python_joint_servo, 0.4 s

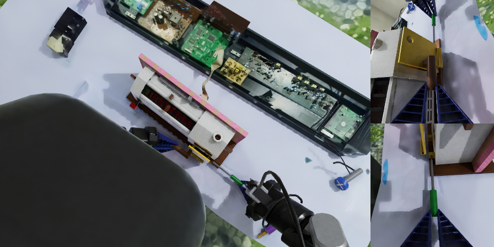R joints -19 -55 58 -67 47 -41 -33, 228 -221 29, 8 72 -69, 99 -11 0, 12. L joints 5 34 -50 -90 -42 -9 97, 210 9 71, 43 -76 -48, -71 5 -71, 16. Camera 145 -71 989, 15 10 -98, 54 -84 0
right.servo_j([-0.333, -0.958, 1.014, -1.161, 0.817, -0.721, -0.582])
right.gripper.move(0.012)
left.servo_j([0.091, 0.595, -0.872, -1.579, -0.729, -0.156, 1.690])
left.gripper.move(0.016)

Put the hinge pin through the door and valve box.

right.servo_j([-0.363, -0.931, 1.027, -1.126, 0.829, -0.738, -0.586])
right.gripper.move(0.000)
left.servo_j([0.105, 0.574, -0.857, -1.568, -0.730, -0.160, 1.699])
left.gripper.move(0.000)
